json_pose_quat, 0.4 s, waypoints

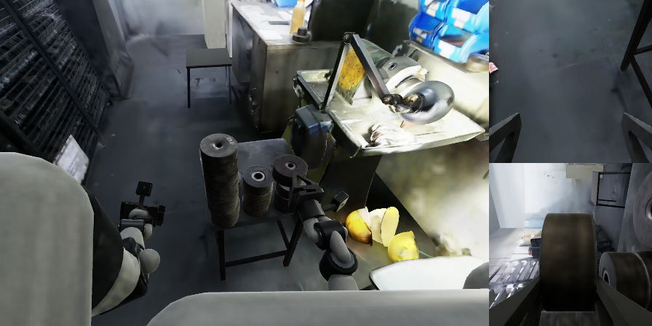R 513 -115 225, 98 19 -1, -1 0 -100, 41. L 577 361 -1, 75 10 -66, -2 -98 -18, 89. Base. Camera 64 58 723, 72 -5 -69, -3 -100 4
{"right": {"position": [0.513, -0.115, 0.225], "rotation": [0.543, -0.547, 0.455, -0.446], "gripper": 0.041}, "left": {"position": [0.577, 0.361, -0.001], "rotation": [0.078, -0.909, 0.046, -0.407], "gripper": 0.089}, "base": [0.000, 0.000, 0.000]}

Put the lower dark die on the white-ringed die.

{"right": {"position": [0.512, -0.111, 0.224], "rotation": [0.533, -0.541, 0.464, -0.456], "gripper": 0.027}, "base": [0.000, 0.000, 0.002]}
